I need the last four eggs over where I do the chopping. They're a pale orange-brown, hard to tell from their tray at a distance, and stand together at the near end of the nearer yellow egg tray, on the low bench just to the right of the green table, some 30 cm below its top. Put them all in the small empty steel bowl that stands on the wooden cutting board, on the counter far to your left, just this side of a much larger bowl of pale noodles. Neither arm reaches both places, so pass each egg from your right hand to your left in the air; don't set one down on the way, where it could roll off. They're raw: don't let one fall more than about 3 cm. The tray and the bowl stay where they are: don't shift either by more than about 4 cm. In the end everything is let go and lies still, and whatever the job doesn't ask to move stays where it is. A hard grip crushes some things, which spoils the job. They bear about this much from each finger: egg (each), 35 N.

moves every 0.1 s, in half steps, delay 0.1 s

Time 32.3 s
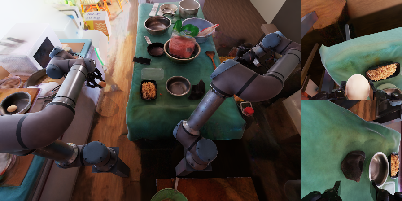C558 R642702432444583493417444496056 L410698398557582491530490595042

R732562529505502458500 L287492443512524532490
R728574532505502458500 L287494443512524532490
R725584536505502458500 L287494445512522532490
R715600543505502460500 L287494445512522532490
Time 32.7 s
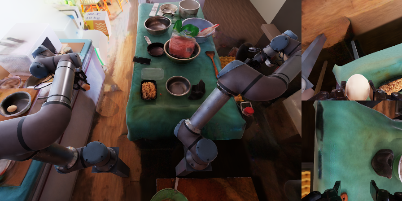C558 R666709435457590495410457495056 L388697392546588490539489591042

R708612546505502460500 L287494447512522532490
R691632554504502462500 L287496447511522531490
R679646559504502462500 L284496449511522529490
R656664562504502464500 L284498449511522529490
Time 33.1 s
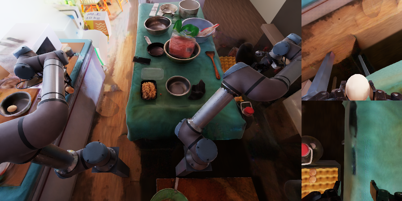C558 R694724442474597497403474495056 L359696385532594492550491586042

R639678566504502466500 L284498451511522529490
R617692566504502468500 L284498453511520527490
R601702566503500470500 L286498455511520527490
R579712563503500472500 L285500457509518525490
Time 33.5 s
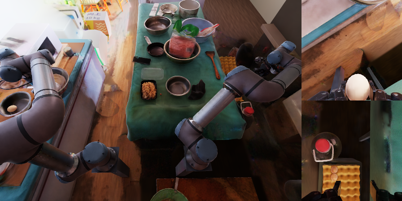C558 R709743448486599499401486496056 L337696381521598494557493582042

R568718558503500474500 L285500459509518525490
R553724550502500480500 L283502461509516523490
R541728545502500486500 L283504463507516523490
R530732538501500492500 L283504465508514521490
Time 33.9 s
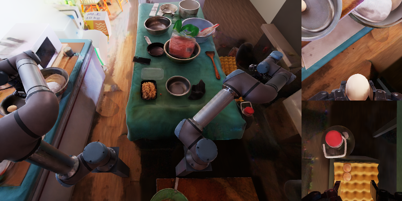C558 R717769455497600500400497496056 L311696376510599496564496577042

R522734533 L282506469506514519490
R515718526 L298506473506510515490
R510704519 L311508478505508511490
R507672513 L341508484503504506490
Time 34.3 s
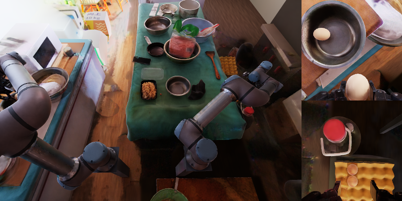C558 R721800459499600500400499496056 L283697372502600499568499573042

R503646510 L365508487
R501610506 L398506490
R500582504 L426506494
R500552504 L454504495
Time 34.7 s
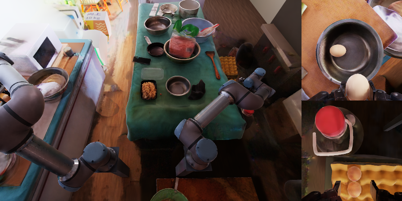C558 R721816460499600500400499496056 L267697371500600500569500572042

R500530504 L472504497
R500516504 L486502498
R500506504 L492502497
R498502502
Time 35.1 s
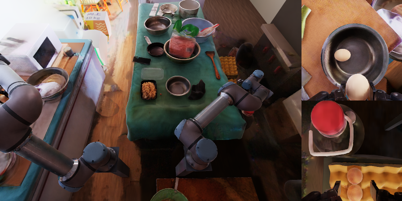C558 R722820460499600500400499496056 L264698371500600500569500572042

hold
hold
hold
hold
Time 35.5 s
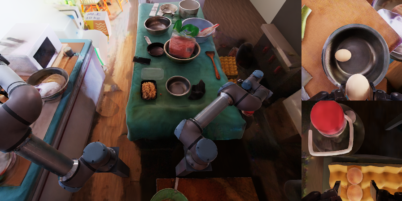C558 R721820460499600500400499496056 L264698371500600500569500572042

hold
R502496502
R502494502
R504494502
R502506502 L493506511
R502516500 L484512520500504500490
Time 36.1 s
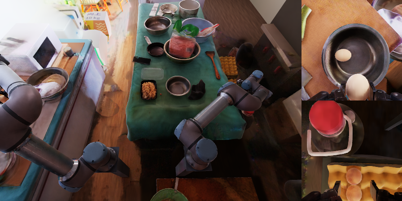C558 R721821460499600500400499496056 L264698371500600500569500572042

R502544500 L465530542500508500490
R498570498 L451546561500514500490
R496592496 L439564572500518500490
R496600496 L435578577500520500490
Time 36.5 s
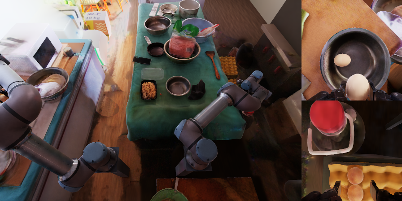C558 R722823461500600500400500496056 L260701374500600500571500570042

R496592496 L437594573500520500490
R496584496 L444606566500518500490
R496568496 L456612551500512500490
R496552496 L467616539500508500490
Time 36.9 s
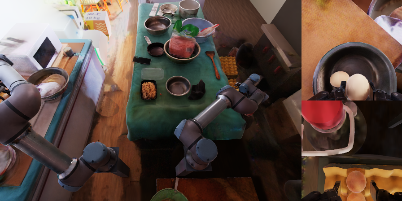C558 R722833461500600500400500496056 L253711383501600500576500565042

R496538496 L479606526
R496528496 L488594517
R496520496 L495574509
R496516496 L499556506
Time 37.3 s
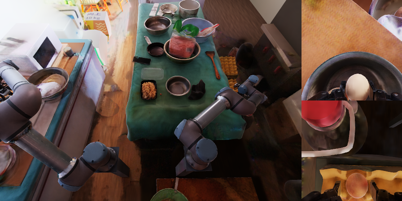C558 R722837461500600500400500496056 L250724386500600500578500563042

R496514496 L502536504
R496512496 L502524502
R496510496498500500469 L502514502500500500514
R496508498498500500469 L502508502500500500511
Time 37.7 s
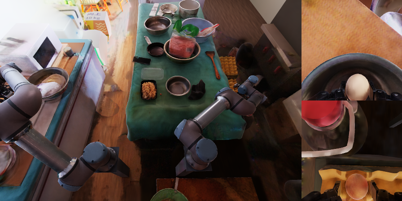C558 R721838460500600500400500496056 L249729387500600500578500563042

R498504498498500500469 L502506502500500500511
L500504502500500500511
R500498500500500500477 L500502502500500500509
R500498500500500500483
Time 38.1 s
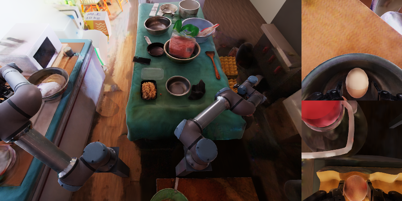C558 R721838460500600499400500496042 L249730387500600500578500563054

R500498500500500500483
R500498500500500500483
hold
hold
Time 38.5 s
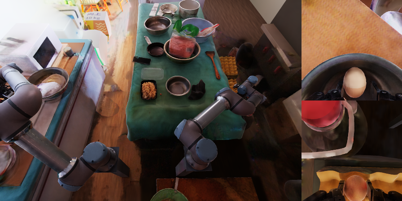C558 R721839460500600499400500496042 L249730387501600500578500563052

hold
R500486500 L500488500
R500474500 L500476500
R500440500 L504444498
R502408500 L506412499
R502354500 L522366501
R502316498 L536326502498498500500
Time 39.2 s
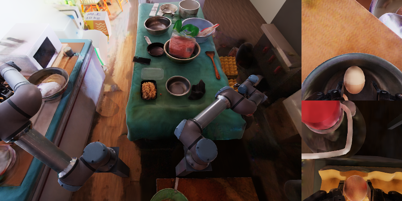C558 R721834460499600499400499496042 L250725387501600500578500563052

R497286492502500502490 L578320505496496496500
R493268487502500504490 L614322509495492491500
R488260481501500508490 L655354514493490487500
R483256474501502512490 L687384517494486485500
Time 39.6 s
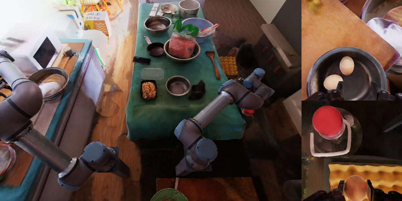C558 R720811459499600499400499496042 L257705388503600498577499564052

R473256469500502516490 L709418522492484483507
R464258464502502518490 L723446523492484481507
R450262458501500522490 L731466526490482479507
R437266453501500522490 L734478527490482479507
